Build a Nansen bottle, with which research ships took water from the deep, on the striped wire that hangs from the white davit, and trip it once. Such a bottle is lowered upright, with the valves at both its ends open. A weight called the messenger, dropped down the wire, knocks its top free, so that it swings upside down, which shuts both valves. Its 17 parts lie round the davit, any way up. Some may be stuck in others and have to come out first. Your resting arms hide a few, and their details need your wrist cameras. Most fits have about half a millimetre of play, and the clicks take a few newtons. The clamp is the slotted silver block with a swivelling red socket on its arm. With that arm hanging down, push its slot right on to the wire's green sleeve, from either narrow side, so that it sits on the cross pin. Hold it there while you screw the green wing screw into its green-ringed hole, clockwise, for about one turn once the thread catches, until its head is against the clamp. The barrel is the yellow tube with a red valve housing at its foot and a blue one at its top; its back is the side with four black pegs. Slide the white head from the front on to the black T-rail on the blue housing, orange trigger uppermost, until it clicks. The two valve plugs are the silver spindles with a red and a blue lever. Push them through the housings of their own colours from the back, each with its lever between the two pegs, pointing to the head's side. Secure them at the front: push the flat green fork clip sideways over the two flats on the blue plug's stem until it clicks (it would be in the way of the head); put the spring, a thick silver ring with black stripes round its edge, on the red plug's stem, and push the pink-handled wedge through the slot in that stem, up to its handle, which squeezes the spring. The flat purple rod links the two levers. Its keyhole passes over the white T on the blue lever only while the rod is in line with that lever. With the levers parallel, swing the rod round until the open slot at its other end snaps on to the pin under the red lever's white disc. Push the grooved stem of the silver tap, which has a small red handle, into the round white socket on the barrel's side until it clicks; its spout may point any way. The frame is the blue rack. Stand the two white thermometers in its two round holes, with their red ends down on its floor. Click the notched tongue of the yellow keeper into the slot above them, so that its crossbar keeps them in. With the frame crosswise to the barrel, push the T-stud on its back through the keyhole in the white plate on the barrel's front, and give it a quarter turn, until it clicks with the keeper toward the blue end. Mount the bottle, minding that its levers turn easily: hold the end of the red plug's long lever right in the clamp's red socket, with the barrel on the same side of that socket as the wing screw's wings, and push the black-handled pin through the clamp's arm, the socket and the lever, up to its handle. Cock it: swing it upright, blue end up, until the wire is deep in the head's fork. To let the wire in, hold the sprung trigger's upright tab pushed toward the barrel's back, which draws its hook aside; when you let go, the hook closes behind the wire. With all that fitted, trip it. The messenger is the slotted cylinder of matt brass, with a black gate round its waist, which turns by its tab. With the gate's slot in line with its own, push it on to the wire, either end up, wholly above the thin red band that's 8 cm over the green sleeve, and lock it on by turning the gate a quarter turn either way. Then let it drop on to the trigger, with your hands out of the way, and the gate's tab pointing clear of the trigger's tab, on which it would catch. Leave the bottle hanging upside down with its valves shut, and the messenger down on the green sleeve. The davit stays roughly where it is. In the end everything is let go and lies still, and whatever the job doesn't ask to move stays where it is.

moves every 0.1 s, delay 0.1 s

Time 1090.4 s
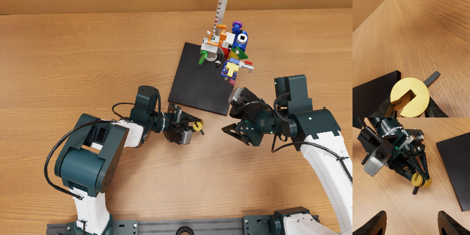C571 R533685312432569523547518586050 L520716320594532506482566427028

R493519491493501499500 L508464492524506489490
R495516490493501499500 L506464491525506489490
R497514491494500499500 L505464489524506490490
R498513491494500498500 L504472491517505493490
R498513491495500498500 L503472492516504494490
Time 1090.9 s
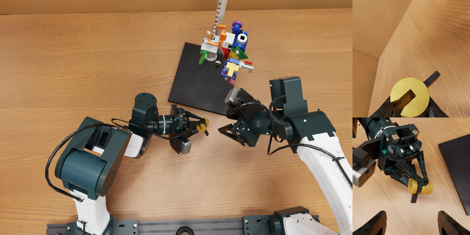C571 R532686311431569523547519586050 L523707317598519507487586450028

R498512492495500499500 L503473492516504494490
R498512492495500499500 L502472492516504493490
R498512492495500499500 L502476494513503495490
R498510492495500499500 L501479495511502496490
R498510492496500499500 L502478496511502496490
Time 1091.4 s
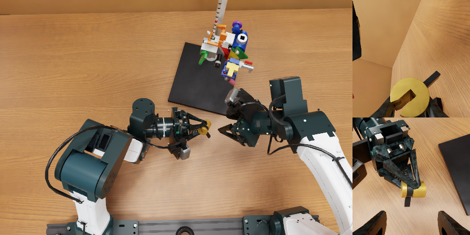C571 R532686311431569522548520586050 L523703314599513506490592461028

R498507493497500499500 L502476496513502495490
R498506493497499499500 L501477496512502495490
R498505493 L501479496510502496490
R498503494498499500500 L501480496510502496490
R498503494 L501481498509501497490
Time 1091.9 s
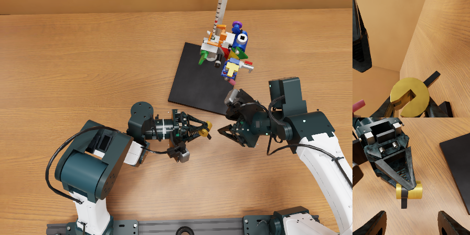C571 R532687311431569522548520586050 L523700312599509506493595470028

R498503494 L501483499507501497490
R498503494 L501484500506500498490
R498503494 L501485500506500498490
R498503494 L500485501505500498490
R499503494 L500485501505500498490
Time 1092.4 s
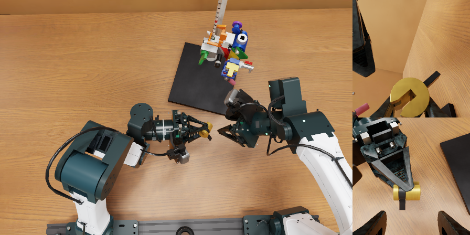C571 R531687311431569521547520586050 L524700312600508505494596471028

R499503496 L500485502505500498490
R500501497 L500485502505500498490
L500485502505500498490
L500485502505500498490
L500485502505500498490
L500487502505500498490
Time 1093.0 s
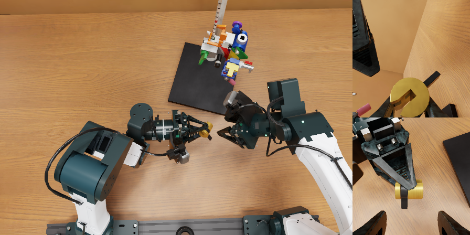C571 R531687310431570520547521586050 L524698311600507505494596473028

L500492502503500499490
L500496502
L500496502
L500497502
L500497502
L500497502
L500497502
L500497502
L500497502
L500497502
L500498502
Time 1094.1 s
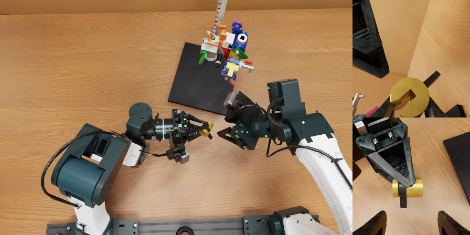C571 R531687309431569520547522586050 L524696311600506505495597476028

L500499502
L501500502
L500500502
R498502500 L500500502
R496503500 L500500502
R492507500
R490509502500500500500
R494508502
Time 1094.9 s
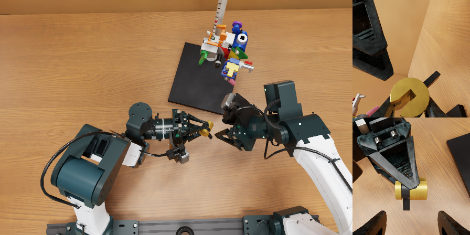C571 R529689308430569519545522586050 L524696311600506505495597476028

R495508503
R495510505
R495511504
R496512505498501498500
R496513506498501498500
